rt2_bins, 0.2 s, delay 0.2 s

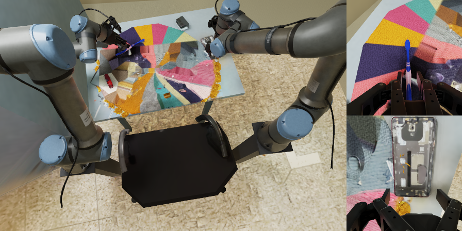R 502 -286 27, 0 0 -100, 26 -97 0, 88. L 599 215 50, 27 -50 -82, -88 -47 0, 31. Camera -194 22 990, 34 -2 -94, -11 -99 -1

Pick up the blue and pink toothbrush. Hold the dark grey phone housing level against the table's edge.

0 128 128 123 128 128 128 0 128 128 123 128 128 128 167
